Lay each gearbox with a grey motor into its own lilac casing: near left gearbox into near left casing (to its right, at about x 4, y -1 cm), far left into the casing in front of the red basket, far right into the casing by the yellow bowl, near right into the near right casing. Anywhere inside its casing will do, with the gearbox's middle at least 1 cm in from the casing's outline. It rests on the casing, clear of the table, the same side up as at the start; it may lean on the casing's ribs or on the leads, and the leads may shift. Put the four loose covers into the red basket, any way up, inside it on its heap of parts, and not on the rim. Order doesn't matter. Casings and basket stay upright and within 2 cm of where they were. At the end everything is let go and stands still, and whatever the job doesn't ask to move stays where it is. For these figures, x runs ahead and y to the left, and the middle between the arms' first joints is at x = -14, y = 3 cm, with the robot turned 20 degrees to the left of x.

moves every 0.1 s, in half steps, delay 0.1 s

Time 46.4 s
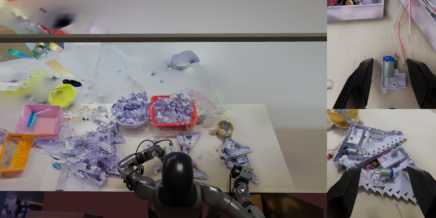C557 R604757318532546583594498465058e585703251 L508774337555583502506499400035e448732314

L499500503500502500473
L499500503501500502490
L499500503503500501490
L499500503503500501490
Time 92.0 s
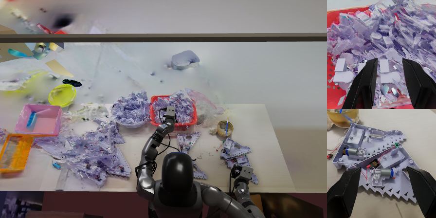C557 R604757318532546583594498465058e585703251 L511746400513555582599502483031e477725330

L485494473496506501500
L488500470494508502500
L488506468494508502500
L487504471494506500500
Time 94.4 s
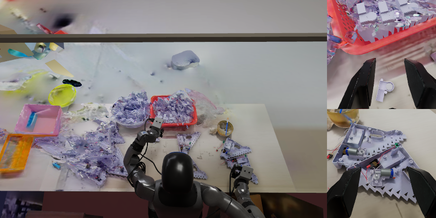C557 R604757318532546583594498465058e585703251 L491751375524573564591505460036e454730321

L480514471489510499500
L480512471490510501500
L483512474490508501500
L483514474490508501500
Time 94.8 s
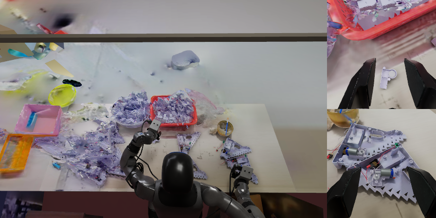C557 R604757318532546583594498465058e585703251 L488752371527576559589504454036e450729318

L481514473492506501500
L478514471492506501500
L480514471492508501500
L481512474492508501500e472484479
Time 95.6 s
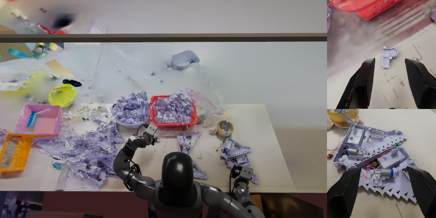C557 R604757318532546583594498465058e585703251 L482755363531581550584502446039e443726313

L484518488496502501500
L487512493
L489510497498500501500
L489514499
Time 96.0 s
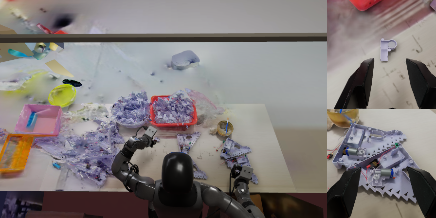C557 R604757318532546583594498465058e585703251 L481758360532582547582501443040e442726311

L487518498
L489518497496498501500e491492490
L489516497e491490492
L493514498
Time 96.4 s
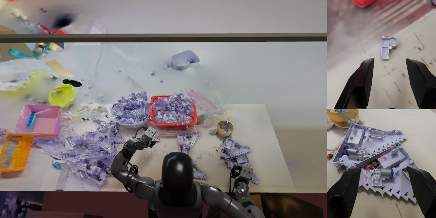C557 R604757318532546583594498465058e585703251 L480759360531583546582501443040e441726310

L495516497
L492514501
L494514500498498501500
L494514502
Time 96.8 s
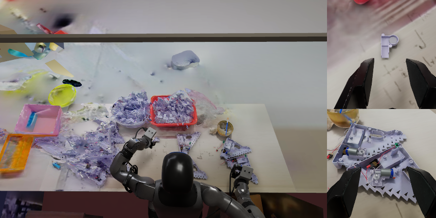C557 R604757318532546583594498465058e585703251 L480761360532583545582500443040e441725310

L494514502
L494514502498498501500
L492516501
L494516502
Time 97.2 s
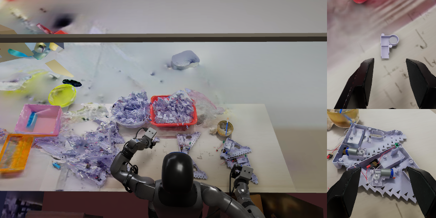C557 R604757318532546583594498465058e585703251 L480762360532584545581500442040e441725310

L492516502
L494516502
L492514501498498501500
L494512500
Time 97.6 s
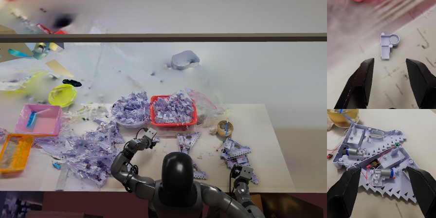C557 R604757318532546583594498465058e585703251 L480764360532584545581500442040e441726310

L492510501
L492508501
L494506500
L494506500
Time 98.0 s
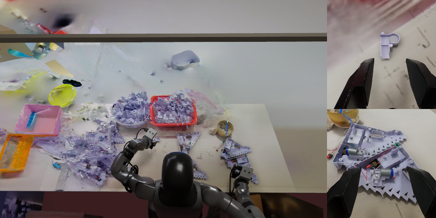C557 R604757318532546583594498465058e585703251 L480765360532584544581500441040e441726310

L494504502
L497500503
hold
hold
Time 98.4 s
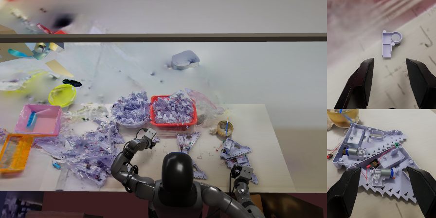C557 R604757318532546583594498465058e585703251 L480765360531584544582500442040e441726310

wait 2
L502510506
L506520513
L508526518500498500500
L505520515
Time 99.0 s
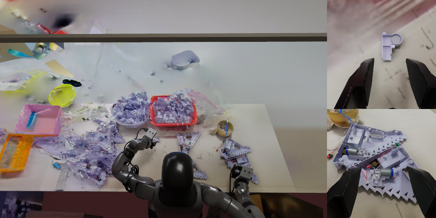C557 R604757318532546583594498465058e585703251 L481767361532584544582499442040e442727310

L502522512
L504526511501498502500
L505522509
L502518506
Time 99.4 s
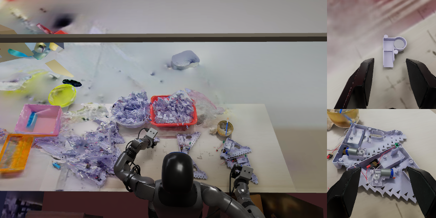C557 R604757318532546583594498465058e585703251 L482771364531584544583499444040e444729311

L499518504
L501518504
L501516502
L503510501
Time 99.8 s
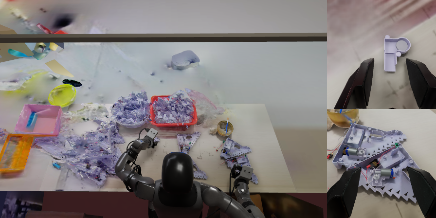C557 R604757318532546583594498465058e585703251 L482774364531584545583500444040e445731312

L502508499
L502506499
hold
L500502500500500500460
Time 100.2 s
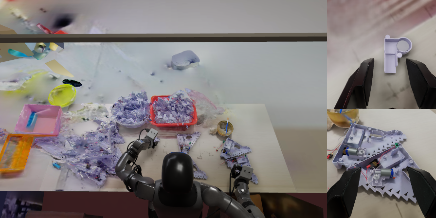C557 R604757318532546583594498465058e585703251 L482775365530584545583500444040e445731312

L501502497500500500460
L501502497500500500475
L501500497498502501487
L501502497498502501487
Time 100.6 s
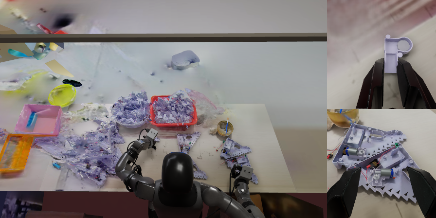C557 R604757318532546583594498465058e585703251 L482775365531584545583500444015e445731312

L499502498498500501487
L501490502
L501476502
L501468504
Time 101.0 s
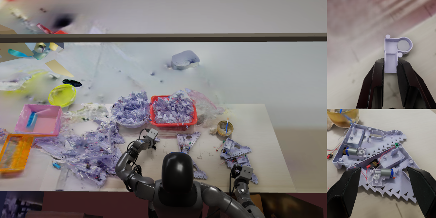C557 R604757318532546583594498465058e585703251 L482775364530585544583500444015e446731312

L506462506
L505462509
L506464511
L505466509
